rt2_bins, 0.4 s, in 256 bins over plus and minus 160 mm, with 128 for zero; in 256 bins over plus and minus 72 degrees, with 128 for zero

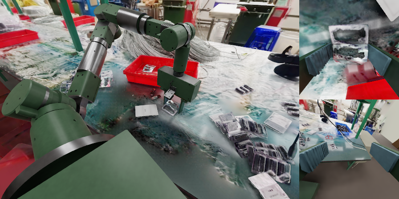R 263 -473 322, 93 -2 -37, 10 -95 29, 86. L 450 278 16, 0 0 -100, -9 100 0, 69. Base. Head 49 41. Camera 118 43 399, 49 57 -66, 76 -65 0

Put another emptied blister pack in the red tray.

0 128 128 128 128 128 128 1 128 128 128 128 128 128 197 128 128 128 128 128
